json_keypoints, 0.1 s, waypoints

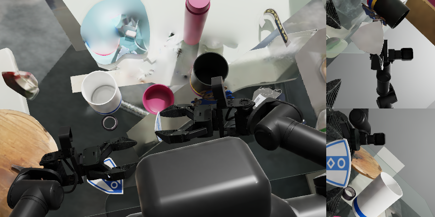R 282 32 160, 14 97 -20, 68 -24 -69, 85. L 211 74 150, 2 -100 2, -71 0 71, 89. Camera 94 40 1275, 20 -4 -98, -18 -98 0
{"right": {"points": [264.5, -84.3, 183.7, 245.9, 44.8, 195.9, 317.6, 19.3, 123.6]}, "left": {"points": [208.6, 193.9, 147.9, 172.2, 74.0, 188.8, 249.4, 74.0, 111.3]}}

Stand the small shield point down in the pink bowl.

{"right": {"points": [294.6, -78.1, 186.3, 304.1, 49.7, 172.6, 362.8, 4.2, 114.3]}, "left": {"points": [207.5, 226.7, 147.0, 170.6, 106.6, 187.3, 248.0, 106.8, 109.6]}}
